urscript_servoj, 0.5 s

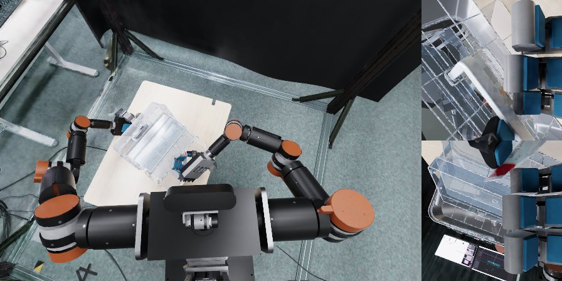R joints 163 -111 15 50 -59 65 -147, 296 94 227, 80 53 -30, 53 -84 -9, 0, tips -98 -72 131, -85 -90 120, -50 -86 90, -26 -102 85. L joints -131 -58 -68 41 -84 -78 153, 475 314 128, -67 -68 29, -11 -29 -95, 0, tips -101 75 129, -86 94 121, -47 85 85, -23 101 74. Camera -9 -26 1222, 35 -1 -94, -4 -100 -1
servoj([2.8516, -1.9305, 0.2609, 0.8779, -1.0345, 1.1420, -2.5649]) # right
rq_move(255) # right
set_thumb([-0.098, -0.072, 0.131]) # right
set_index([-0.085, -0.090, 0.120]) # right
set_middle([-0.050, -0.086, 0.090]) # right
set_ring([-0.026, -0.102, 0.085]) # right
servoj([-2.2848, -1.0174, -1.1805, 0.7147, -1.4585, -1.3577, 2.6750]) # left
rq_move(255) # left
set_thumb([-0.101, 0.075, 0.129]) # left
set_index([-0.086, 0.094, 0.121]) # left
set_middle([-0.047, 0.085, 0.085]) # left
set_ring([-0.023, 0.101, 0.074]) # left

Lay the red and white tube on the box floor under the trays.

set_thumb([-0.099, -0.072, 0.131]) # right
set_index([-0.086, -0.090, 0.120]) # right
set_middle([-0.050, -0.087, 0.090]) # right
servoj([-2.2876, -1.0273, -1.1756, 0.7177, -1.4533, -1.3581, 2.6733]) # left
